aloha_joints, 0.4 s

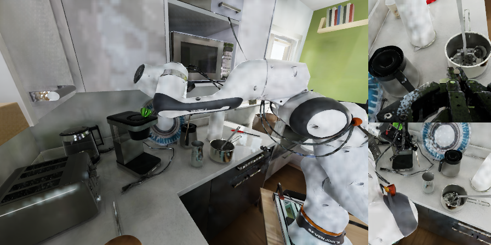R joints 22 23 -11 -67 -48 68 -57, 594 -67 376, -21 -79 -57, -89 40 -23, 6. Camera 344 536 564, 40 -84 -35, -90 -43 0
[0.392, 0.407, -0.185, -1.164, -0.831, 1.181, -1.002, 0.07]

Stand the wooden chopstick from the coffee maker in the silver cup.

[0.409, 0.278, -0.175, -1.390, -0.914, 1.215, -1.085, 0.00]
